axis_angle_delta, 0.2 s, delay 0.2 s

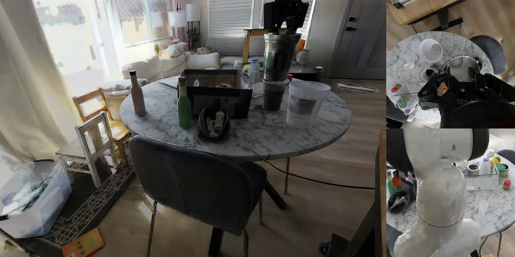R 459 -27 270, -1 1 -100, 35 94 1, 58. Camera 271 570 332, 58 -65 -49, -76 -64 -4

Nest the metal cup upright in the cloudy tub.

position: -4.8 -5.5 -0.1; rotation: -0.72 0.22 0.66 1.4; gripper: 7.0
